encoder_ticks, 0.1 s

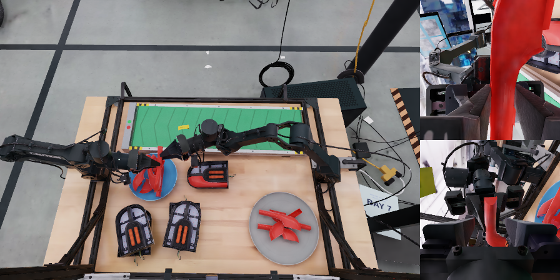R joints -10 134 86 47 -34 -100, 18 170 194, -40 92 1, 17 8 -98, 49. L joints -5 25 13 -1 -4 99, -12 193 190, -2 -97 -24, 17 23 -96, 20. Camera -299 3 1034, 41 1 -91, 1 -100 0
1931,3574,3027,2584,1665,909,49,1990,2337,2191,2039,2002,3175,20

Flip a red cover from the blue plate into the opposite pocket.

1934,3580,3038,2579,1667,909,41,1990,2337,2191,2039,2002,3175,15
